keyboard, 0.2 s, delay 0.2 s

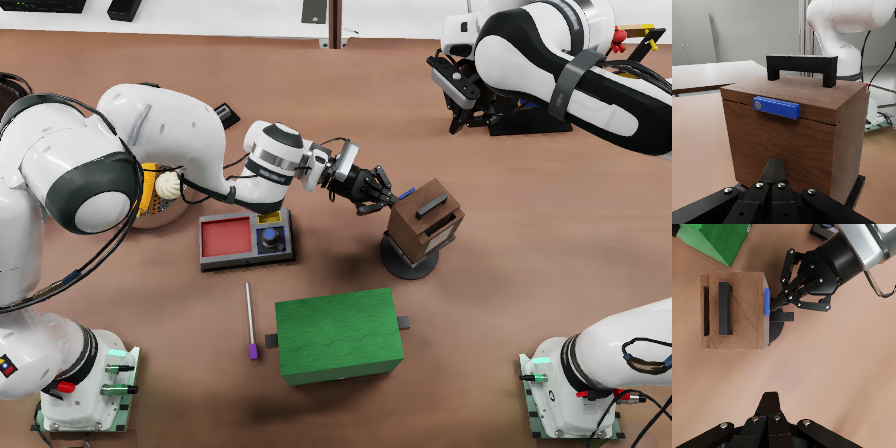R 236 724 537, -8 99 -7, -61 0 79, 0. L 148 911 468, 91 21 -35, -36 2 -93, 0. Camera 1105, 1 91 42, 100 -1 0

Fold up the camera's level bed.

R> x1
